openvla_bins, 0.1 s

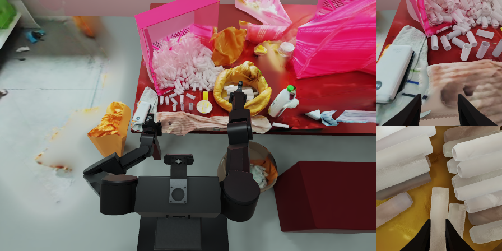R 321 -166 1429, 18 0 98, 97 17 -18, 16. L -184 -22 1231, 9 -54 83, 99 9 -5, 40. Camera 1198, 0 -48 -88

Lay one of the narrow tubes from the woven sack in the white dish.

126 127 127 128 127 127 31 128 128 128 128 128 128 103
